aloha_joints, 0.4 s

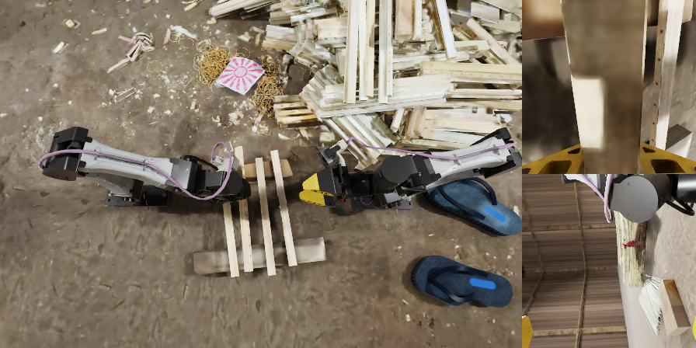R joints 105 40 40 -3 8 90, -55 -105 342, -12 99 -4, 0 -5 -100, 91. L joints -95 81 50 -26 -7 -100, -10 48 112, 8 -56 -83, 10 -82 56, 23. Camera -221 -3 1031, 28 0 -96, 1 -100 0
[-1.659, 1.408, 0.878, -0.452, -0.128, -1.737, 0.25, 1.832, 0.694, 0.698, -0.051, 0.136, 1.579, 0.97]

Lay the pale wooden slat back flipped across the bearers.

[-1.623, 1.702, 1.157, -0.888, -0.047, -1.743, 0.12, 1.831, 0.697, 0.714, -0.021, 0.118, 1.573, 0.97]
